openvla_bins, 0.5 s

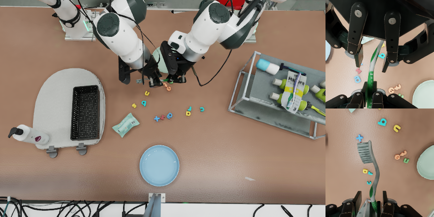R -13 -121 827, 37 30 88, -10 -93 36, 40. L 31 -127 842, -39 41 82, -31 -90 30, 12. Camera 1035, 1 -33 -95

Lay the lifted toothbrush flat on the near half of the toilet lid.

128 127 129 128 128 129 0 128 128 128 128 128 128 0
